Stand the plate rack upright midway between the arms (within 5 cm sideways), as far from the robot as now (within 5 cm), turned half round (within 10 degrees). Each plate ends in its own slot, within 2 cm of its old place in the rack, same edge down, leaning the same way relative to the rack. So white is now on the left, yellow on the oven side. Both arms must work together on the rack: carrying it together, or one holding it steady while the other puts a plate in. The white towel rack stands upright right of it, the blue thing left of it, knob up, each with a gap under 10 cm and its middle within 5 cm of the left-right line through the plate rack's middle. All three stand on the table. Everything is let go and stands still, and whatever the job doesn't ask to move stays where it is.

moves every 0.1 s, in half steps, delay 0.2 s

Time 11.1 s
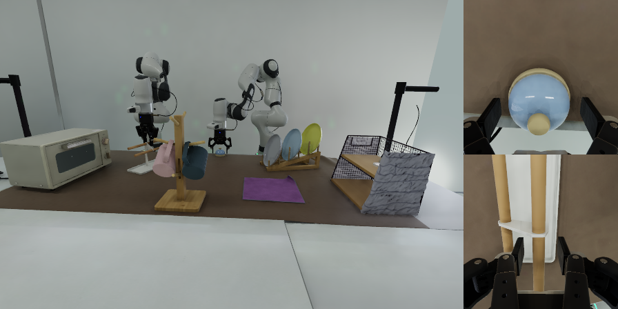C516 R389574556500600501409500541040e369465665 L485603612500600501400500498088e560468671

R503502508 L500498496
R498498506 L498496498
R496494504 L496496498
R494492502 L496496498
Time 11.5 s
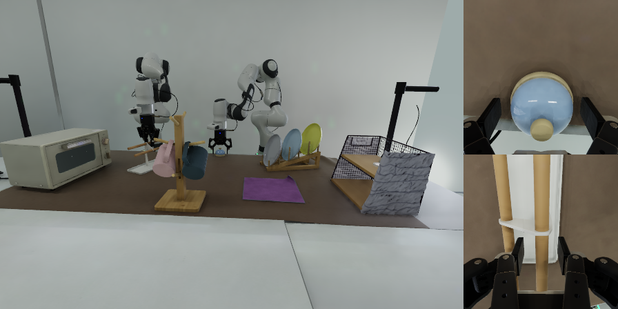C516 R391576557500600500409500542040e368465666 L485604611501600501400501497088e559469672

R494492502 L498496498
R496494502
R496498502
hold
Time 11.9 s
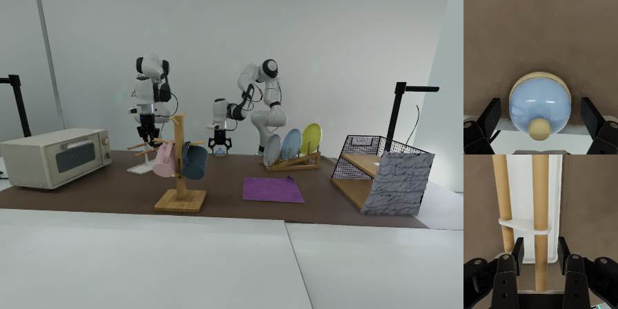C516 R390575557500600499409500542040e368465666 L485603611500600501400500497088e559469672

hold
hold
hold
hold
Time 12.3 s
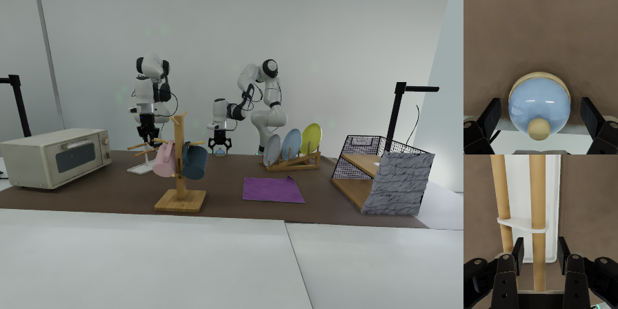C516 R390575558500600499409500542040e368465667 L485603611500600501400500497088e559469672

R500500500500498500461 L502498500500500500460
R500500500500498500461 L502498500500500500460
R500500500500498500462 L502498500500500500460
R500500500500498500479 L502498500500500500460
